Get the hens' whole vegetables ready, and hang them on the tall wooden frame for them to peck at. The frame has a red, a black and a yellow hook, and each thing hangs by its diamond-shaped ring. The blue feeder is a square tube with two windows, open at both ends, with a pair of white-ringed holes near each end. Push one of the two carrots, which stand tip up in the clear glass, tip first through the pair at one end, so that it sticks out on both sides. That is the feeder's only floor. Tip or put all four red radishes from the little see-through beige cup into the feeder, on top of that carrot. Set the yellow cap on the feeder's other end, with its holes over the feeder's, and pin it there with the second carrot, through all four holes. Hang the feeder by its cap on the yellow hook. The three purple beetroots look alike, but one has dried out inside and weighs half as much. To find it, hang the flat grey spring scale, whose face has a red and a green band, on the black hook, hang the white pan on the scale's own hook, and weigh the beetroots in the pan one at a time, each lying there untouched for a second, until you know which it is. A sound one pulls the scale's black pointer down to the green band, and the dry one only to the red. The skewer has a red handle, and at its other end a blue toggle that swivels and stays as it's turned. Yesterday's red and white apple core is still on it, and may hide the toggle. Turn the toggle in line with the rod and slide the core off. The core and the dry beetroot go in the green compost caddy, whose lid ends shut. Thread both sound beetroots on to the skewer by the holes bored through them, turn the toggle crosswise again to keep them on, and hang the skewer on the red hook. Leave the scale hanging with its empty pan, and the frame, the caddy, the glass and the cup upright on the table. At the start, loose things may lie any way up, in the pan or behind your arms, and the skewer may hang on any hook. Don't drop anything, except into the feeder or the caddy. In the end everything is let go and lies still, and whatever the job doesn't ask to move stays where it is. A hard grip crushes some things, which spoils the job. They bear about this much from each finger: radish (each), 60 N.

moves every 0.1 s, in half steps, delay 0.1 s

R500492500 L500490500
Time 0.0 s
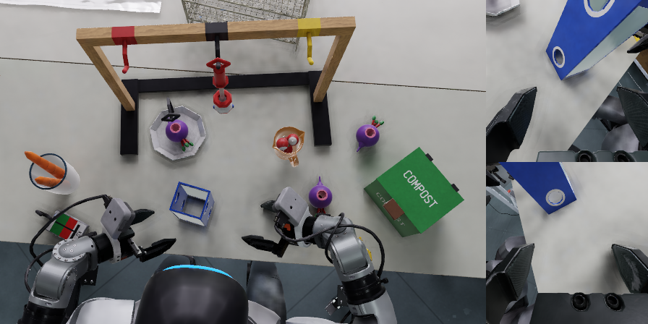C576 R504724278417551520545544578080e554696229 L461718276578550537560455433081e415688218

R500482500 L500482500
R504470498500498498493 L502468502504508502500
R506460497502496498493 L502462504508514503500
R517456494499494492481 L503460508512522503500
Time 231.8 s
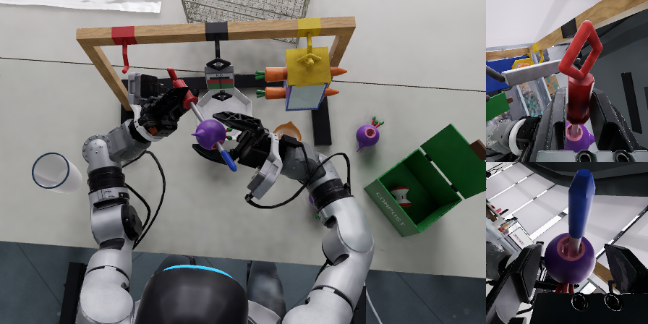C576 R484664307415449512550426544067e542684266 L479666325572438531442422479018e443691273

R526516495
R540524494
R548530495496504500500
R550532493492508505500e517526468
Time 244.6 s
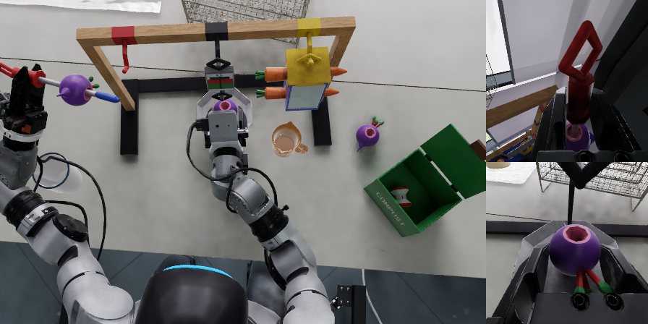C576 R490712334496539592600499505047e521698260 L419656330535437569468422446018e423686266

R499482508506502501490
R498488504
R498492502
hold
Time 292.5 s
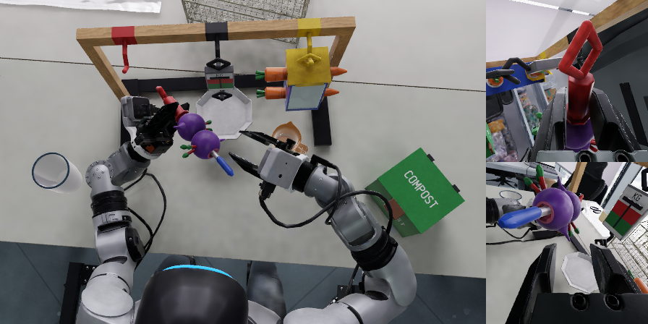C576 R496678306416521550544472585033e558684249 L474675322565436542441423475018e443699265

R521500506454516483495
R523502508454516483500 L498508500500496502490
R525504507454514483500 L496514502500494504490
R523506506454514483500 L497526506501488508490
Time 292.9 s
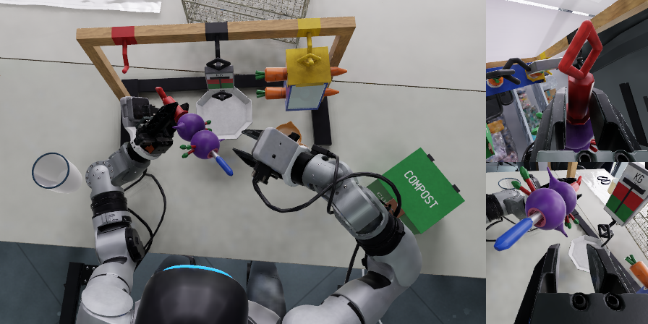C576 R498677306424545547547489587025e557673258 L473675322564436543441424475018e443700264

R523506506452512483500 L499536510501482514490
R521506504456510484500 L496538519501476514490
R519506504460510486500 L500532522501476512490
R514506503467508489500 L502526522499480510490
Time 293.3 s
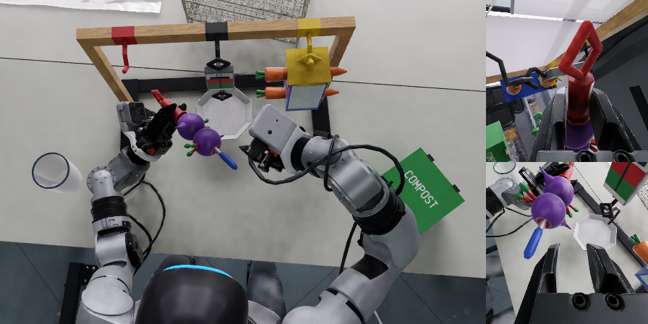C576 R501677306433564536551505586025e553663265 L472681325562440550448420468018e443701262

R513502505479508494500e498462500 L503516512499486508490
R513502507485508495500e502464496 L503510512501488506490
R506498503486504497500 L503508514501490506490
R502496504486504497500 L502508518499488506490
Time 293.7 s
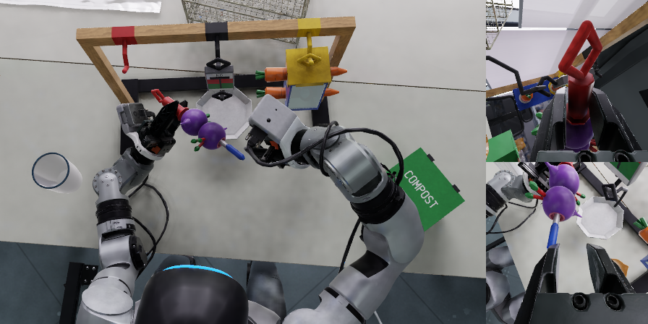C576 R502678306438573528554514583025e551656266 L472684327560442556454418465018e444702261

R507494507486504497500 L506506516500490504490
R509496509487506495500 L506502517500490504490
R509494511489506495500 L506498517500490504490
R507494507496506498500e496474496 L507498511500494502490
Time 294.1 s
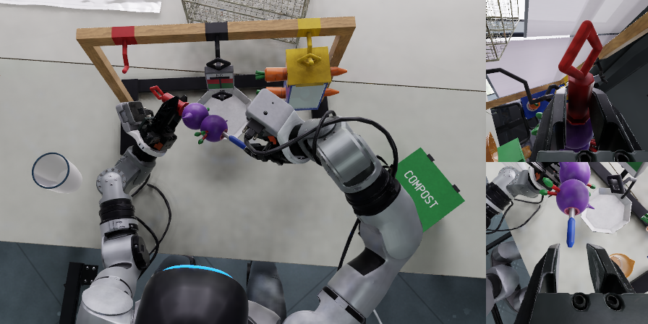C576 R502678305440577521555520581025e550653267 L472685330557444560458417462018e445702261

R507492509e501480494 L507498505
R499492506 L504496502
R497490506 L506496499
R499488508 L506496499
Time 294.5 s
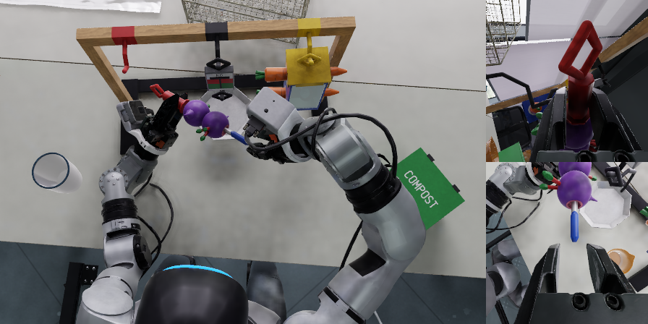C576 R503679306442579520556520580025e549650266 L472685331555444562459417462018e446702262

R499488506 L506496499
R500492504 L504498502
R500494504
hold
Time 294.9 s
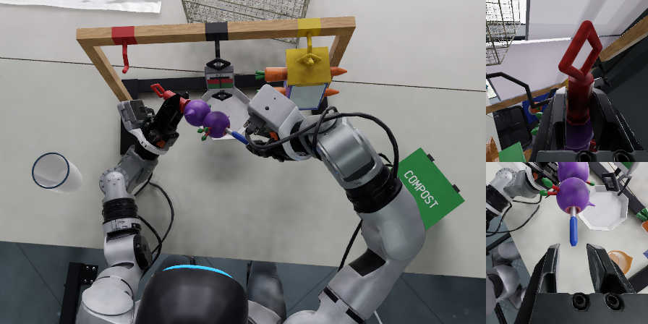C576 R503678306441578522557520580025e549650266 L473685331556444561460417461018e446702262

hold
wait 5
R498504500
R496508502
R491516507
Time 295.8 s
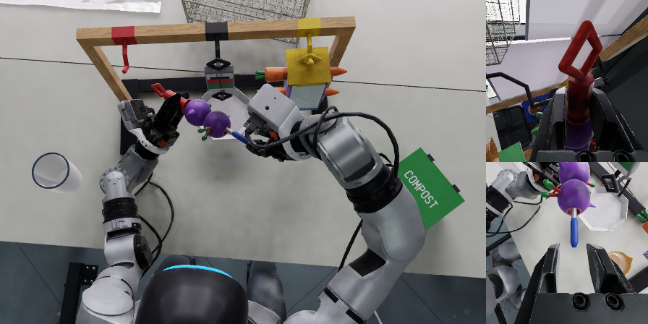C576 R503678307441578523557520580025e549650267 L473685331556444561460417461018e446702262

R484522506
R483524508e496502504
R483522506e496498502
R484522504
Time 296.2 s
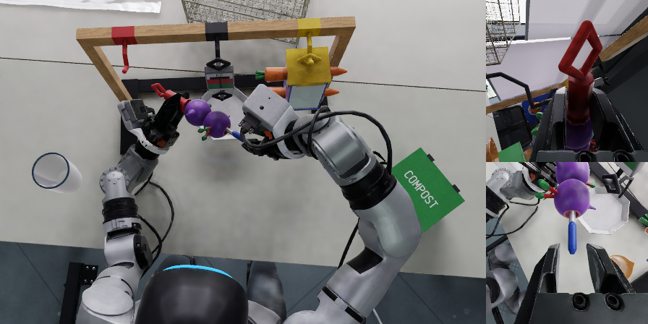C576 R501681308442578523557519580025e548651267 L473685331556444561460417461018e446702262

R488516503
R488514501
R490516501
R488516501
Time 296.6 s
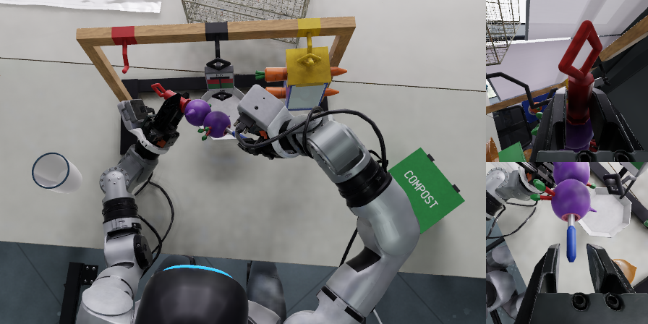C576 R500684309442578523557519580025e548651268 L473685331556444561460417461018e446702262

R488514501
R490512501
R494508499e500494498
R496504498e500492498
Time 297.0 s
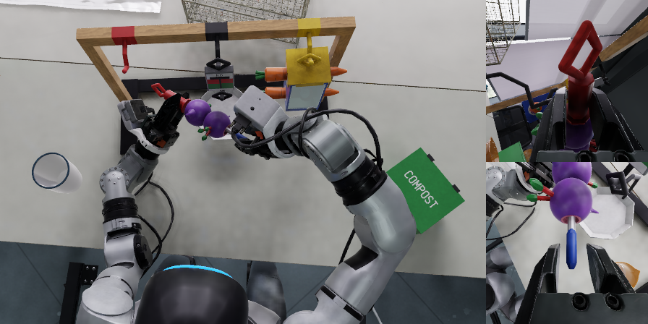C576 R498686310442578523557519580025e547653269 L473685331556444561460417461018e446702262

R496502496
R496502498
R496500498500500500475
R498500498500500500475
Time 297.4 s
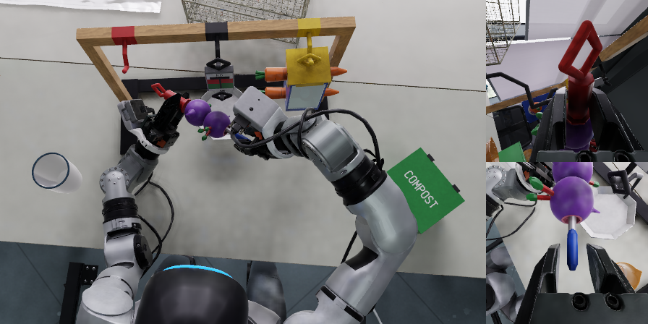C576 R498686309442578522557520580025e547652268 L473685331556444561460417461018e446702262

R498500498500500500488
R500500500500500500492
R500500500500500500492
R500500500500500500492
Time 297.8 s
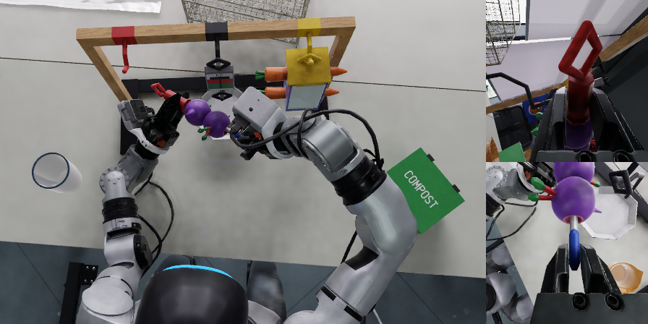C576 R498686309441578522557520580009e548652268 L473685331556444561460417461018e446702262

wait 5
R498498500505502506492
R498498500509502513492
R496496502517506524492
R496494502523506530492
R494492503528508533492
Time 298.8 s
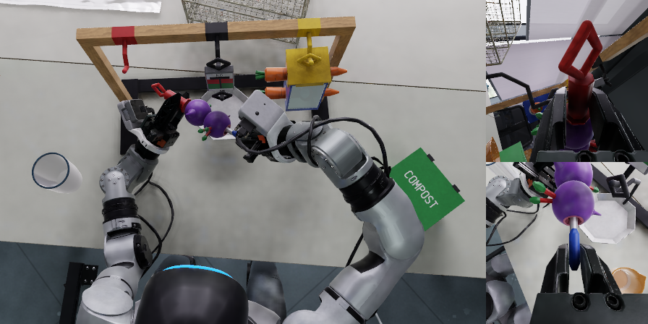C576 R498686309435570528557521579009e552656265 L473685331556445561460417462018e446702262

R494490503528508535492
R494488503528508535492
R494488503528508535492
R496486502530508535492
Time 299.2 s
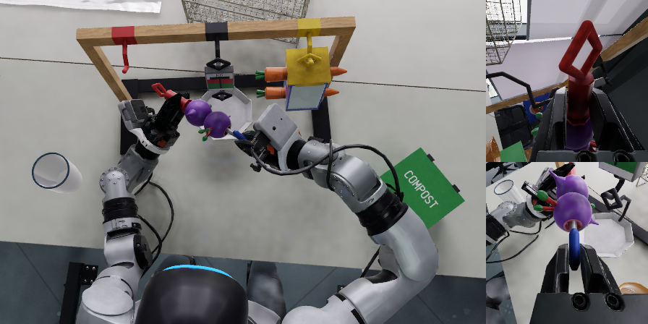C576 R497686310424550541557522579009e558663258 L473685331557445561460417462018e446702262

R496486504532508535492
R496486502532508535492
R498484504532508535492
R500484502532508535492
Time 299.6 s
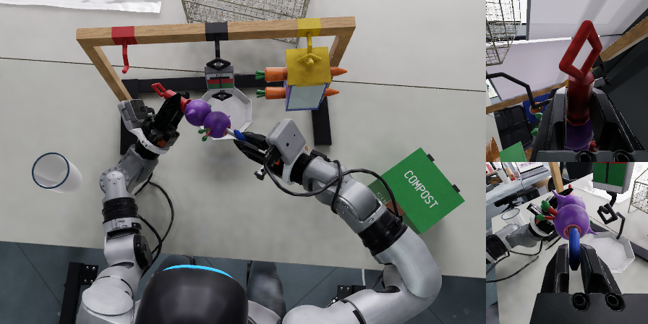C576 R496686310418524552557522579009e561672251 L473685331556445561460417462018e446702262

R500486502532508535492e491562475
R502486502532510535492e483566476
R504486502530510533492
R504486502530510533492
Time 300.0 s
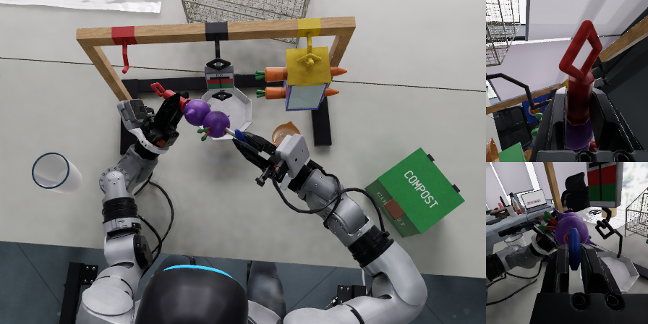C576 R496685311419496558556522580009e559683247 L473685331556444561460417461018e446702262

R504488502530510533492
R506488499532510535492
R506490497532510535492 L504502500
R508490497530510533492 L504504500
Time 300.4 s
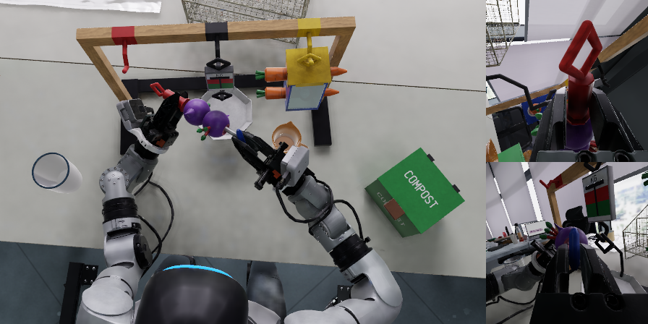C576 R495683311426470560556522580009e553693245 L473684331555444561459417461018e446702262

R508492495530510533492 L504504500
R508492495525508526492 L502504500
R506494495520508520492 L502504500
R504496496511504511492 L502504500
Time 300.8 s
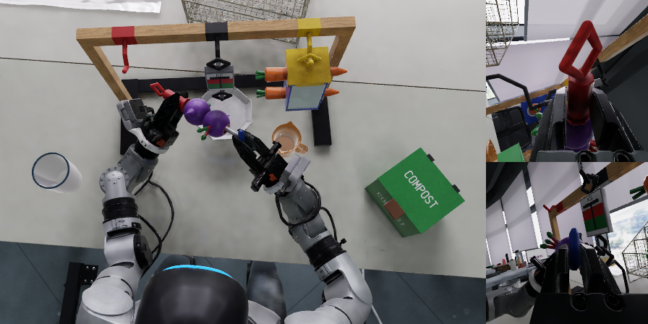C576 R496682312437447557556521580009e544700245 L473684331556443561459418461018e446702262

R504496496507504505492
R501498494
R502498496
R502496496
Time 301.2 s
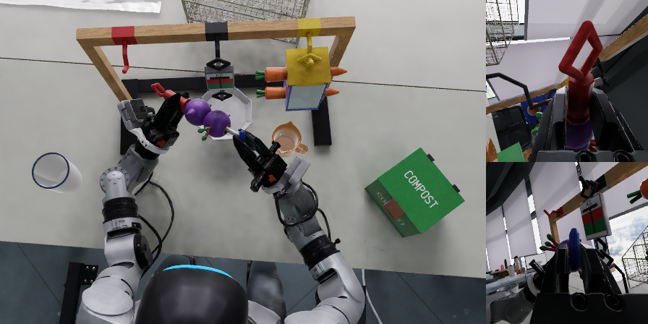C576 R496682312440444556556520580009e542702245 L473684331556444561459417461018e446702262

R500496496
R500496496
R500496496
R500496496
